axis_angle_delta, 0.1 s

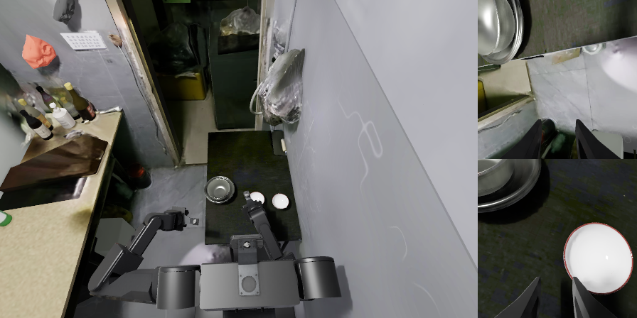R 408 -43 78, 63 15 -76, 36 -93 11, 27. L 347 265 129, 43 -27 -86, -86 16 -48, 30. Camera -101 25 1278, 55 -2 -83, -4 -100 -1

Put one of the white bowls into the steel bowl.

right position: 0.2 -0.6 -0.1; rotation: -0.88 -0.25 -0.40 1.0; gripper: 2.8
left position: 0.0 0.0 0.0; gripper: 3.0
